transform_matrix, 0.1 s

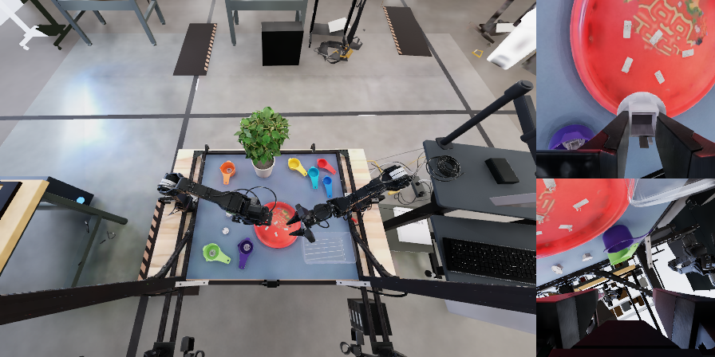R -141 -83 146, -32 87 -37, -90 -16 41, 53. L -112 66 148, -9 -33 -94, -17 -93 34, 16. Camera -301 19 1035, 43 0 -90, 0 -100 0
right matrix: -0.297 -0.899 -0.321 -0.141 -0.467 -0.157 0.870 -0.083 -0.833 0.408 -0.373 0.146; gripper: 0.053
left matrix: 0.982 -0.165 -0.088 -0.112 -0.185 -0.926 -0.329 0.066 -0.027 0.339 -0.940 0.148; gripper: 0.016

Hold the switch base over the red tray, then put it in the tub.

right matrix: -0.296 -0.899 -0.322 -0.141 -0.467 -0.157 0.870 -0.083 -0.833 0.408 -0.373 0.145; gripper: 0.052
left matrix: 0.989 -0.100 -0.108 -0.126 -0.135 -0.908 -0.398 0.044 -0.058 0.408 -0.911 0.164; gripper: 0.000
